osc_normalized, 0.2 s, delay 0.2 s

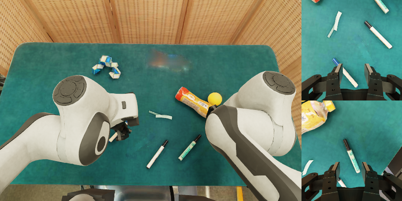R 320 -224 182, -10 12 -99, -88 -48 3, 38. L 317 84 207, 6 -23 -97, -98 -21 -1, 38. Camera 154 -2 858, 37 1 -93, 6 -100 1

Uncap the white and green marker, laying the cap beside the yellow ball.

[-0.004, 0.019, -0.098, 0.019, 0.013, 0.073, 0.10, 0.000, -0.121, -0.067, -0.032, -0.018, 0.034, 0.11]
